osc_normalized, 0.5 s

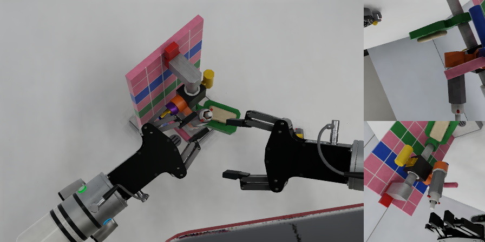R 251 -41 299, 38 86 -35, -86 19 -47, 61. L 304 6 260, 51 -86 0, 81 48 34, 20. Camera 100 55 831, 35 -6 -93, -16 -99 0

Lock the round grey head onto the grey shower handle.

[-0.006, -0.092, -0.128, -0.219, -0.151, 0.006, -0.99, -0.004, 0.008, 0.002, 0.000, 0.000, 0.000, 0.32]
